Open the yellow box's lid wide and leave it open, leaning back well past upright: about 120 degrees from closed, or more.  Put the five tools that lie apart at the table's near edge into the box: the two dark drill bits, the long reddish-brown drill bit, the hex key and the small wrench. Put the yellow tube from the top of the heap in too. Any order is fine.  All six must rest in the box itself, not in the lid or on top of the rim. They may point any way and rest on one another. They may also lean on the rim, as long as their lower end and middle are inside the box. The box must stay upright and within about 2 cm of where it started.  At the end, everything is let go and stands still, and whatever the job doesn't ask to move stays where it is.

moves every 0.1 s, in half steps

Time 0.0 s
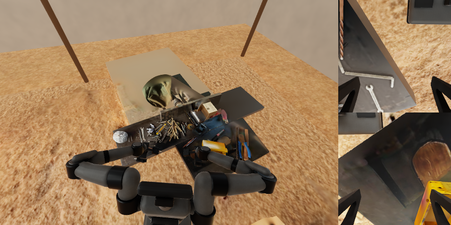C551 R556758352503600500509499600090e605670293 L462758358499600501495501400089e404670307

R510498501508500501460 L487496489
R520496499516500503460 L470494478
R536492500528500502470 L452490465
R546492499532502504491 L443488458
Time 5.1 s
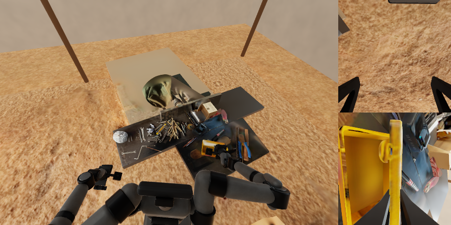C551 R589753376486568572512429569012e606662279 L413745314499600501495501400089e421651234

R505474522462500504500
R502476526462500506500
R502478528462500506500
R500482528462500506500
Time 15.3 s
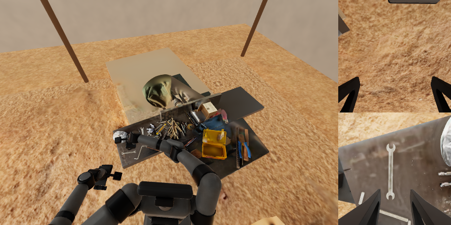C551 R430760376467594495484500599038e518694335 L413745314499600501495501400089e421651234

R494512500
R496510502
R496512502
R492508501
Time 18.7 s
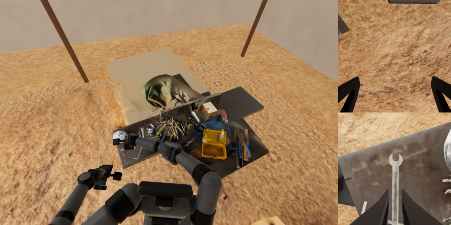C551 R427762374467594497487499599016e515696334 L413745314499600501495501400089e421651234

R496496494
R498498496
hold
hold
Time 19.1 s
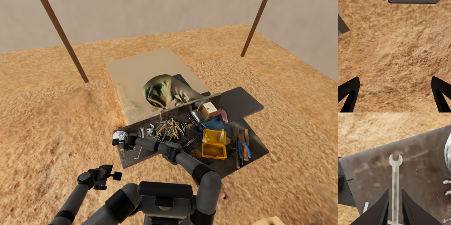C551 R427761374466594496486499599016e515696334 L413745314499600501495501400089e421651234

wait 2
R516500505
R533498510
R558502522500504500490
R570502527
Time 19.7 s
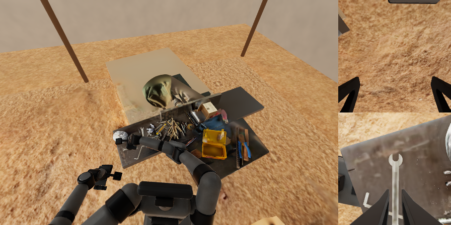C551 R433761375465594495486500599016e523698336 L413745314499600501495501400089e421651234

R576504531502506498490
R574504529500506498490
R572500529500506500490
R572498527
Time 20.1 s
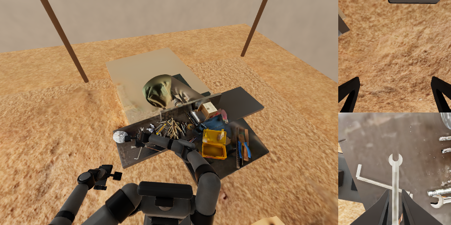C551 R448761380465594496490500599016e535699338 L413745314499600501495501400089e421651234

R572500527502504498490
R570500527502506498490
R568498528
R568498526500504500490
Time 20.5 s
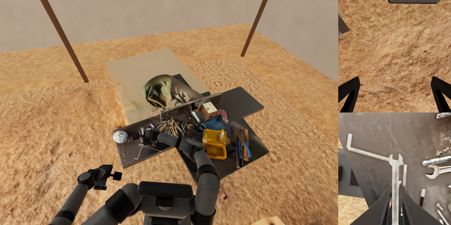C551 R461761384466594497493500600016e547699338 L413745314499600501495501400089e421651234

R572498527
R570498527502504500490
R570496527
R570498525502504500490
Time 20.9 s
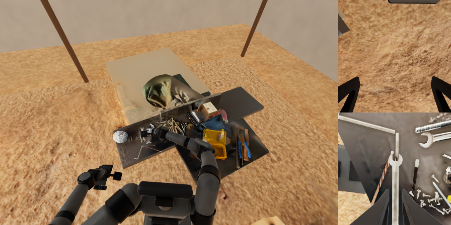C551 R475761389466594498495500600016e557697336 L413745314499600501495501400089e421651234

R570496525500506500490
R570498525
R570496523502504500490
R570496521
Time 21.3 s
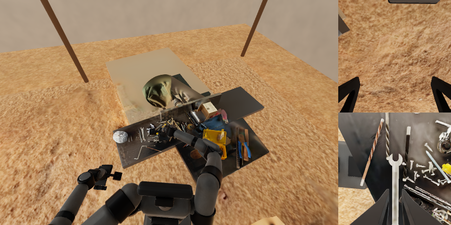C551 R487761392466594499498500600016e565695334 L413745314499600501495501400089e421651234

R569496518502504502490
R571496515
R573498513500504500490
R575500509500504498490
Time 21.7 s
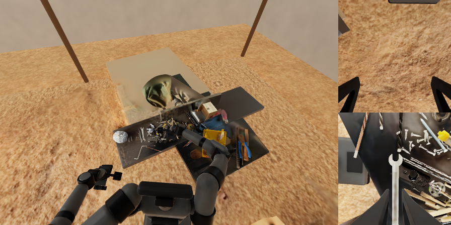C551 R503761395466594500500500600016e575693330 L413745314499600501495501400089e421651234

R572498505500504500490
R572496503500504500490
R574498501502506500490
R572500495
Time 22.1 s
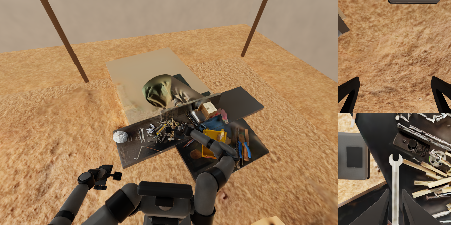C551 R517760395466594501503500600016e583690325 L413745314499600501495501400089e421651234

R572498495502504500490
R574498493
R573500489500504500490
R571500487
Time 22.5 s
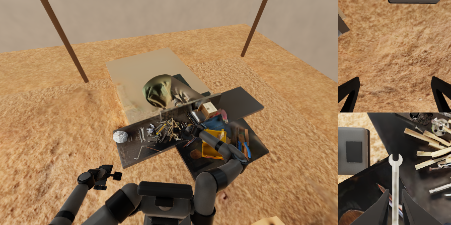C551 R531759393466594502505500600016e591686318 L413745314499600501495501400089e421651234

R571500483502504500490
R569500479
R571500479500504500490
R571500481502506500490
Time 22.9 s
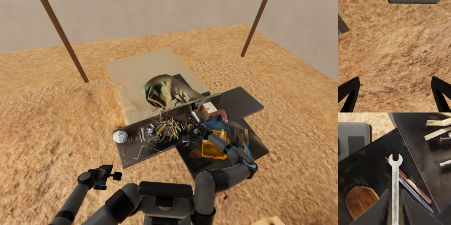C551 R545760388466594502507501600016e598683311 L413745314499600501495501400089e421651234

R571498481e529488458
R569500481502504500490
R571502477
R571504475500504498490
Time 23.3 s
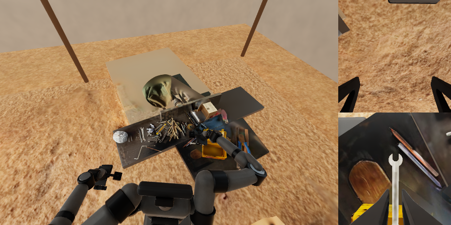C551 R559759384466594503509500600016e603679303 L413745314499600501495501400089e421651234

R571498477
R569498479502504500490
R571498479
R571500477500506500490
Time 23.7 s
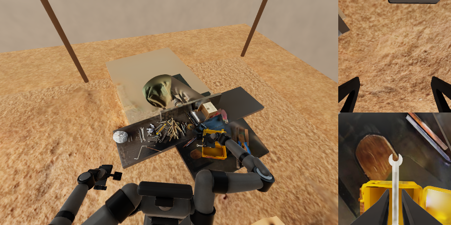C551 R571759379466594504511500599016e605675296 L413745314499600501495501400089e421651234

R573502479500506500490
R573502479
R563518482502504498490
R553534484
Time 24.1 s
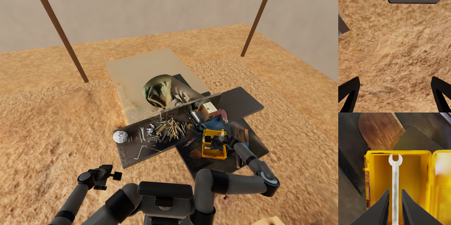C551 R584761374466594504513500599016e607672292 L413745314499600501495501400089e421651234

R529530490
R512532499
R502534506
R503534508
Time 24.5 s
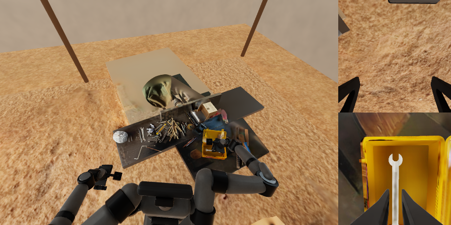C551 R587766373466594504514501599016e607675292 L413745314499600501495501400089e421651234

R500532504
R500520504
R501514508
R503514508
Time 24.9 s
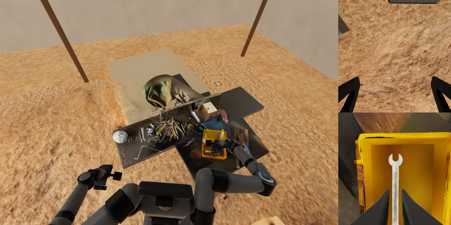C551 R587771373466594504514501599016e607678293 L413745314499600501495501400089e421651234

R500514506
R500514504
R500512506
R502514506
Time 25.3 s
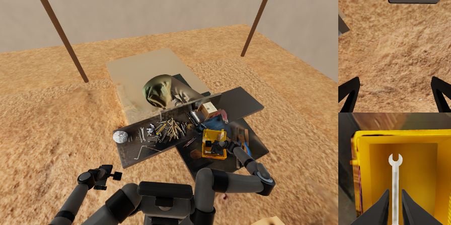C551 R587774373466594504514501599016e607679294 L413745314499600501495501400089e421651234

R500512506
R502508506502500500514
R503502508502500500512
R503500508504500500510
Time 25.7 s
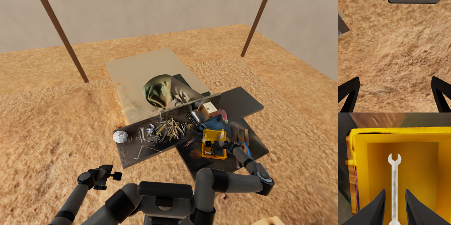C551 R587775373466594504514501599026e607680294 L413745314499600501495501400089e421651234

R500500506
R500502504
hold
hold
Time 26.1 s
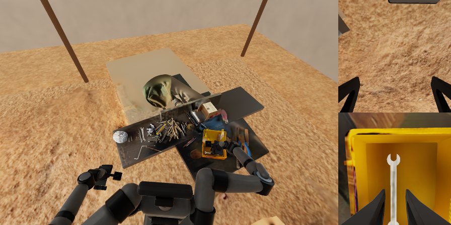C551 R587775373466594505514500599027e607680294 L413745314499600501495501400089e421651234

hold
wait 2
R500482500
R500462500
R500442498
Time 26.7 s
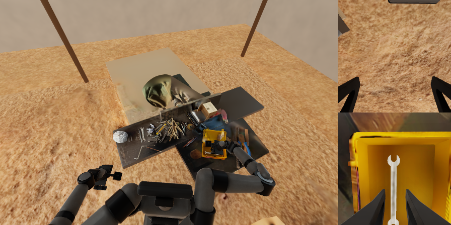C551 R586772374466594506514499599027e607678293 L413745314499600501495501400089e421651234

R500426500
R480436497498494498500
R460450495500488496500
R435476490500480496500
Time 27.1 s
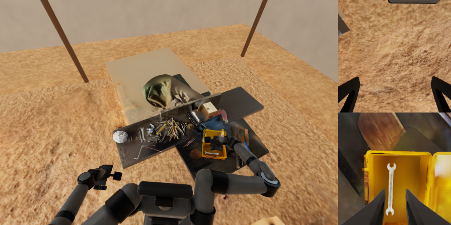C551 R581759375467594506508497600027e607672291 L413745314499600501495501400089e421651234

R429494489500478496500
R427500491500478496500
R421500491500476496500
R424496495502476496500
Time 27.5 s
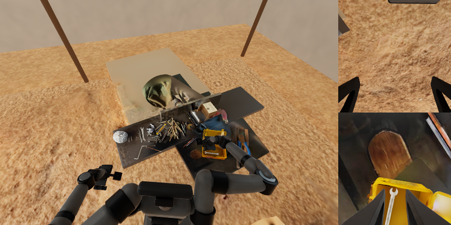C551 R567759374470595503493495600027e606673294 L413745314499600501495501400089e421651234

R424498495502476496500
R425500493500478496500
R423500493500478496500
R423498493500476496500
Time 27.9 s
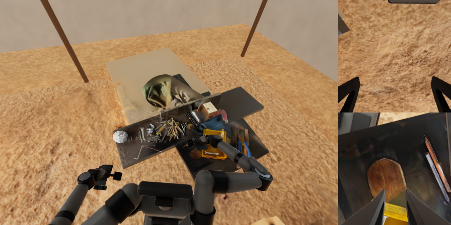C551 R552759374473596500477493597027e604676299 L413745314499600501495501400089e421651234

R423498493502476496500
R423498491502476494500
R421498491500476494500
R421496493502476496500
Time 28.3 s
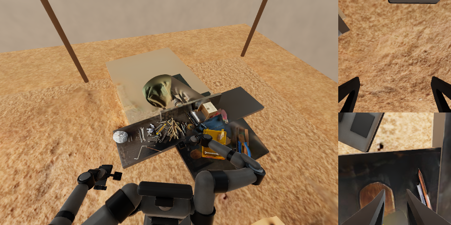C551 R538759373476597498461492592027e601680305 L413745314499600501495501400089e421651234

R423496493502476496500
R425498491500478496500
R423498493502478494500
R423500493502476494500
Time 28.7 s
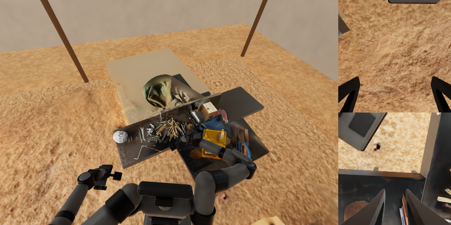C551 R522758373479598497447491584027e595684313 L413745314499600501495501400089e421651234

R425500493502476494500
R429498495502478494500
R427498493502476494500
R428498495502476494500
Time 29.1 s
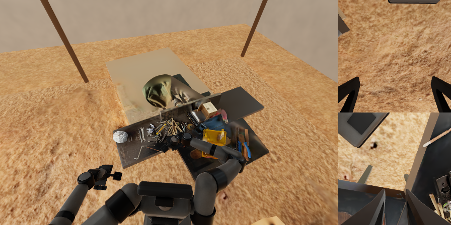C551 R508758373483599497434491575027e587688321 L413745314499600501495501400089e421651234

R427500493500476494500
R425498491502476494500
R425498491502476494500
R425498491502476494500
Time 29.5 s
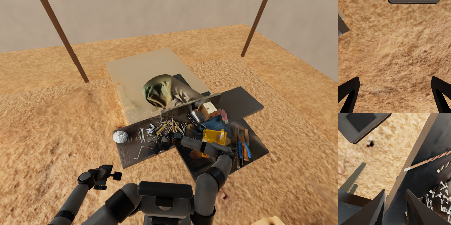C551 R495758372487599496424492565027e579690328 L413745314499600501495501400089e421651234

R428500495502476494500
R427500491502476494500
R427500491502476494500
R427498491502476494500e430484529
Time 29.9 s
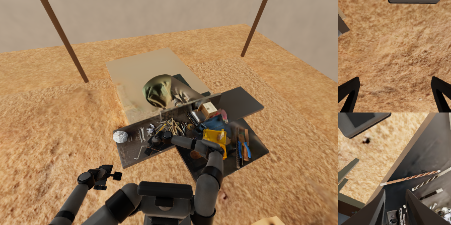C551 R478758372491600496414494550027e565692334 L413745314499600501495501400089e421651234

R427498493504476494500e427478525
R426494495504476494500
R424494495504476496500
R425498493504476494500
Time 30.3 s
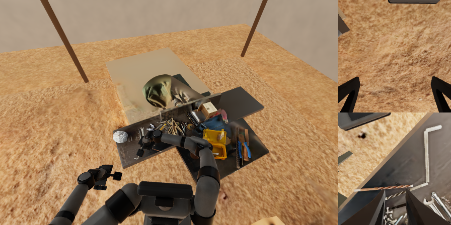C551 R464758372494600498407495536027e551690338 L413745314499600501495501400089e421651234

R433498492504478494500
R455498491502486496500e448478505
R465502492500488496500e454474503
R468504500502488496500
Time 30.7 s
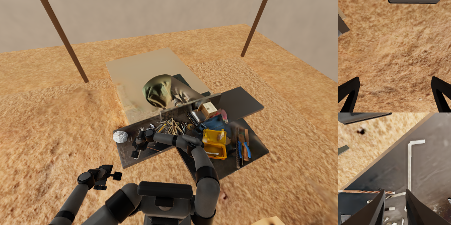C551 R455758371498600498403498526027e540688339 L413745314499600501495501400089e421651234

R466502498502490496500
R468502494502490498500
R480502493502494498500
R494508498e484488499
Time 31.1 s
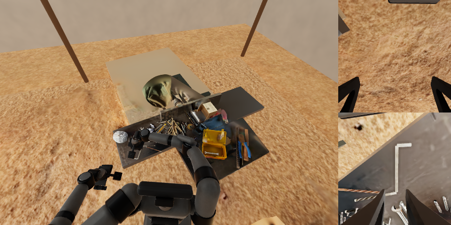C551 R449758371498600500402498520027e533687339 L413745314499600501495501400089e421651234

R500514498e486488499
R502516500500498498500
R496510498
R496512496
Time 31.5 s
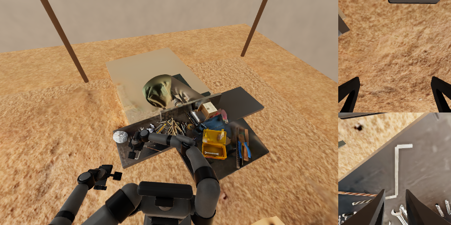C551 R449761371499600500402499520027e532686339 L413745314499600501495501400089e421651234

R498514496
R500514498
R500510496
R502506496
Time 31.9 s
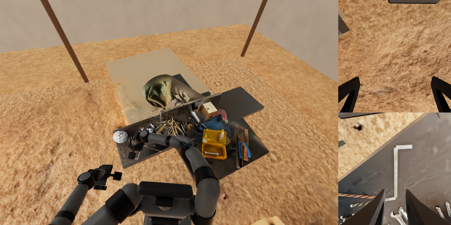C551 R448762371499600500402499520027e531687339 L413745314499600501495501400089e421651234

R502502498
R502504498
R502504498
R502502498
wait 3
R500516500
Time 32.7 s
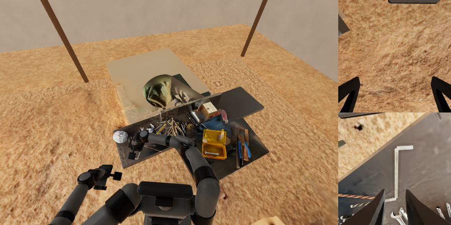C551 R448763371499600500402499520027e531687339 L413745314499600501495501400089e421651234

R498530500
R500544498
R498548498
R496544498
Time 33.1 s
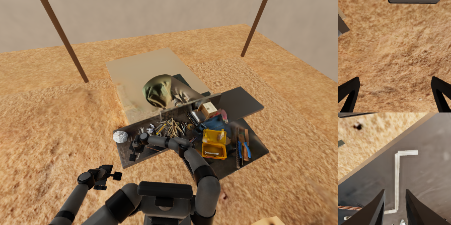C551 R449771372500600501402500520027e528691338 L413745314499600501495501400089e421651234

R496538496
R496528496
R498522498
R498516500
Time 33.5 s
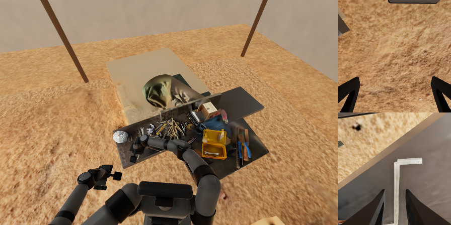C551 R448777371499600500402499520027e526694337 L413745314499600501495501400089e421651234

R498514498
R500510498500502500474
R502510498498502500473
R502506498500502500486
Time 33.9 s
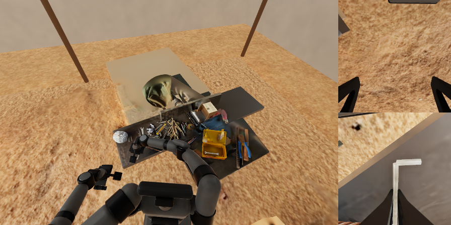C551 R447777371499600501402499519006e526694337 L413745314499600501495501400089e421651234

R504504498
R506506498
R508506501
R508494501
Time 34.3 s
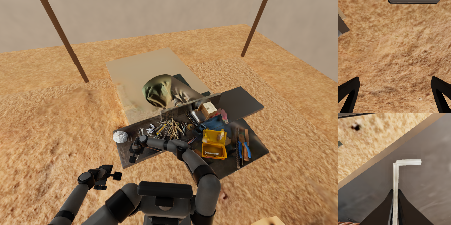C551 R447777371499600501402499519006e526694337 L413745314499600501495501400089e421651234

R506482500
R506454502
R504428502
R502422506
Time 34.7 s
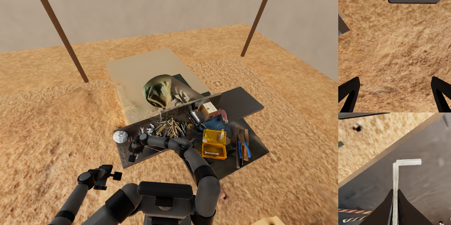C551 R447768370499600500402499519006e529690338 L413745314499600501495501400089e421651234

R505430508
R509462507
R506486506
R506498504
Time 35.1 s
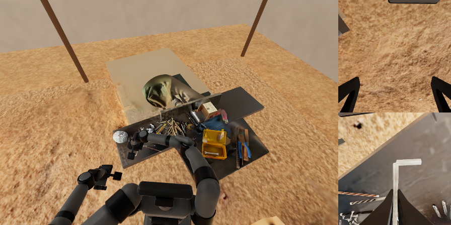C551 R447761371499600502402499519006e531686339 L413745314499600501495501400089e421651234

R506498502
R504498502
R504498500
hold
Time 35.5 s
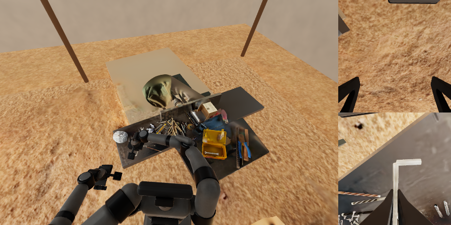C551 R448761371500600501402499519006e531686339 L413745314499600501495501400089e421651234

hold
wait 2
R516500507500506500496
R531500516498510500496
R554502527500516500496
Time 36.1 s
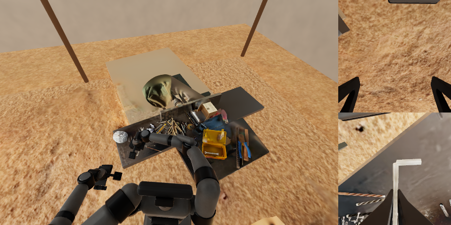C551 R450761371499600500403499522006e533686339 L413745314499600501495501400089e421651234

R564500532500522500496
R568500534500522500496
R566500536502522500496
R564498536502522500496
